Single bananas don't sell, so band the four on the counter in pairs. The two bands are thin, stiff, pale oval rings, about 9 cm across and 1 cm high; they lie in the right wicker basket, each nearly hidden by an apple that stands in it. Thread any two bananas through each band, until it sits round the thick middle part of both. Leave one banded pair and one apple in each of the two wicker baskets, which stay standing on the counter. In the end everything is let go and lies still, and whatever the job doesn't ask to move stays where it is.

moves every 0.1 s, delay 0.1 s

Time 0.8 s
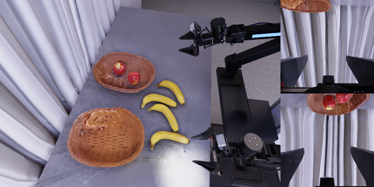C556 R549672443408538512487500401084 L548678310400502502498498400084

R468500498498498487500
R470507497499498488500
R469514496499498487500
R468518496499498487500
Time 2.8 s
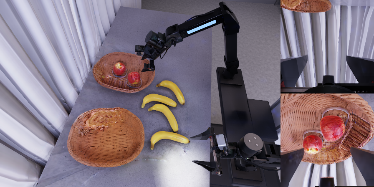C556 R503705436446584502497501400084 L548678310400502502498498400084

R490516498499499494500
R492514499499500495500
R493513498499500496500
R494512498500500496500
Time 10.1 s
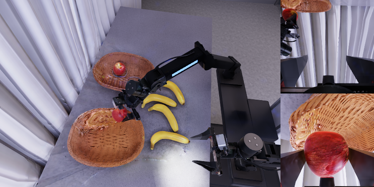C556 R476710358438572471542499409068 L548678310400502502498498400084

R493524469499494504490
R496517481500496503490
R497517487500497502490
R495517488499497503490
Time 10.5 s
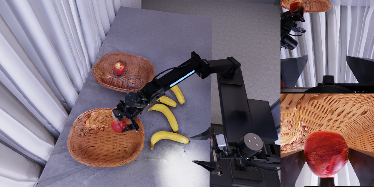C556 R474717349437570467547500412068 L548678310400502502498498400084

R496521489499497502490
R498521490
R499514490
R499511493
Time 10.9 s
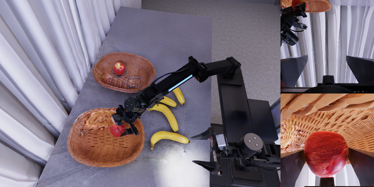C556 R473722347436569465548500412068 L548678310400502502498498400084

R500512497500498501490
R500515499
R499513498
R498509498
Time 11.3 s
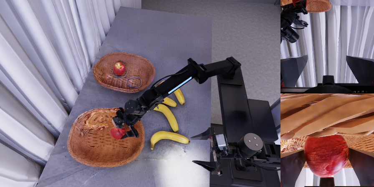C556 R473726345436568464549500413068 L548678310400502502498498400084

R499512498
R500512499
R500510499501499500516
R500507499501499500516
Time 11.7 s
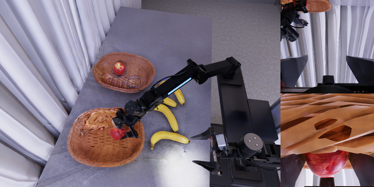C556 R473727344436568464549500413069 L548678310400502502498498400084

R500506500501499500513
R501507501
R501508500
R501508500
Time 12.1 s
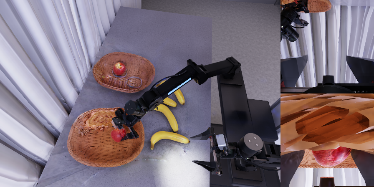C556 R472727344435567464549501413083 L548678310400502502498498400084

R501505500
hold
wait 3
R504490502
R508480505
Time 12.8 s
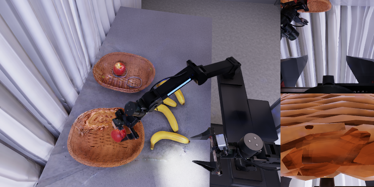C556 R473729345437569464550501413083 L548678310400502502498498400084

R511464512499502501500
R512452518498503502500
R509460526499506501500
R506473533500509499500
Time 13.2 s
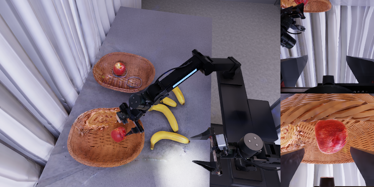C556 R479718349437569465549501413083 L548678310400502502498498400084

R506484537501510498500
R507489538501510497460
R506490538500510497460
R506492539500510498460
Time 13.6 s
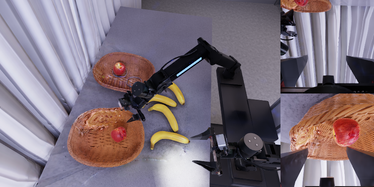C556 R482712363436572472540500408060 L548678310400502502498498400084

R503495526500507499478
R503495525500507499490
R505496530500508498500
R506495537500510498500
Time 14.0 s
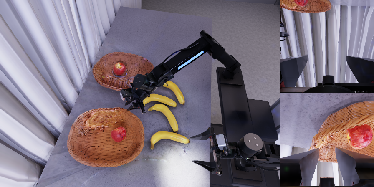C556 R484712374437575478532499405028 L548678310400502502498498400084

R502495528500508499500
R503496527500507499500
R507497530500508498500
R508496538500510498500
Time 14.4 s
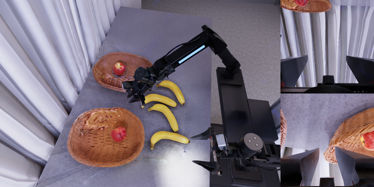C556 R486712385438577484523499403028 L548678310400502502498498400084

R503495527500507499500
R504496526501507499500
R507497530501508498500
R508496539501510498500
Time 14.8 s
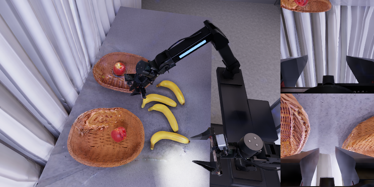C556 R489712396439579490515499401028 L548678310400502502498498400084

R504496529501508499500
R505497527500507499500
R508498530500507498500
R508498538500509497500
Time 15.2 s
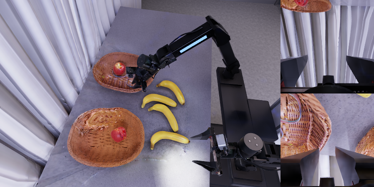C556 R491712407441580496506500400028 L548678310400502502498498400084

R505497526500507498500
R506501524500507498500
R508504529500508498500
R508506539500510497500
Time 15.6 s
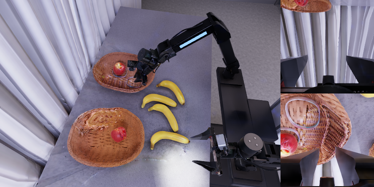C556 R493713418444583501498499400028 L548678310400502502498498400084

R504502527500507499500
R505505521500506499500
R505508520500507499500
R504508523500508499500
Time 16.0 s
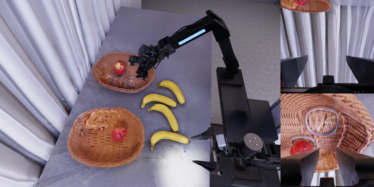C556 R495716428446584505490500400028 L548678310400502502498498400084

R503507522500507499500
R503507517501505499500
R502506513501504499500
R501505510500504500500
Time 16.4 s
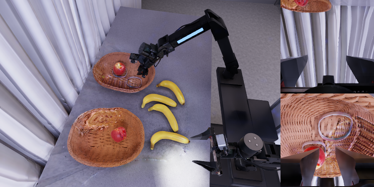C556 R497720436449586509483500401028 L548678310400502502498498400084

R501504509500504500500
R501504509500504500500
R501504508501503500500
R501504508501503500500
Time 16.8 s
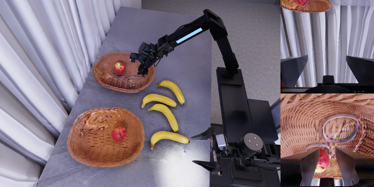C556 R498722438450586510480500402028 L548678310400502502498498400084

R501503508501503500500
R501501506
R500500504
R500499503
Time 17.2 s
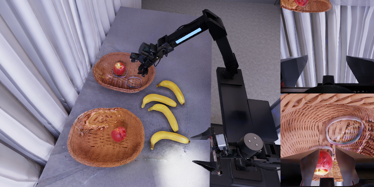C556 R498723440451586511479500402028 L548678310400502502498498400084

R500499503
R500499503
R500499503
R500498502
R500498501
hold
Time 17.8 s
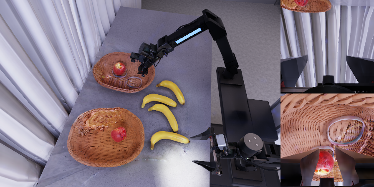C556 R498723440451586512478501403028 L548678310400502502498498400084

hold
R497508500500502500500
R495517500499504500500
R492524501499504500500
R490523502
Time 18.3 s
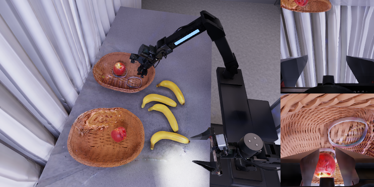C556 R497727441451586513474500403028 L548678310400502502498498400084

R489518502500502501500
R492513501
R495511501
R497510500
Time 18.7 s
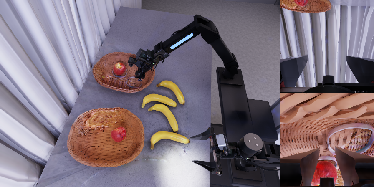C556 R494734441452586514472500404028 L548678310400502502498498400084

R497510501
R498509501
R499506500
R499506500
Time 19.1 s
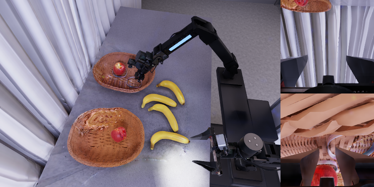C556 R494737441451586514472500404028 L548678310400502502498498400084

R499508500
R500510500
R501509500
R503508500
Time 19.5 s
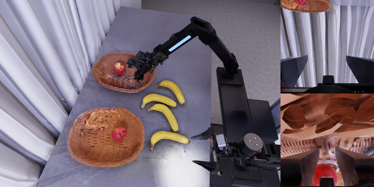C556 R492737442449585514472499404028 L548678310400502502498498400084

R505508499
R505508499
R505508499
R505508499
R504508500
R504507499
R504507499
R505506499
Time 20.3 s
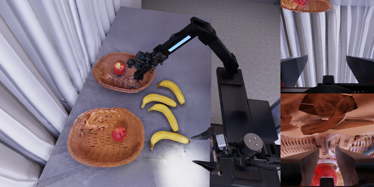C556 R492737442449585514472499404028 L548678310400502502498498400084

R504506499
R504506499
R505506499
R505506499
R505506499
R505506499
R505506499
R505502499
R504497499
R504498499500500498472
R504499499500500498472
R504499500500500498486
R503499501
